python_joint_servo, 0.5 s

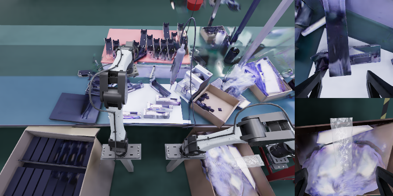R joints -94 125 89 -48 -1 -8, -24 -604 9, 1 -12 -99, -100 -8 0, 98. L joints -6 112 97 -63 -6 -24, 419 146 126, 20 8 -98, 32 -95 -1, 63. Camera -197 44 843, 54 -2 -84, -1 -100 1
right.servo_j([-1.637, 2.180, 1.560, -0.830, -0.018, -0.142])
right.gripper.move(0.098)
left.servo_j([-0.103, 1.962, 1.692, -1.105, -0.104, -0.417])
left.gripper.move(0.063)

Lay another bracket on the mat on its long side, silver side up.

left.servo_j([-0.088, 1.951, 1.626, -0.972, -0.172, -0.450])
left.gripper.move(0.064)
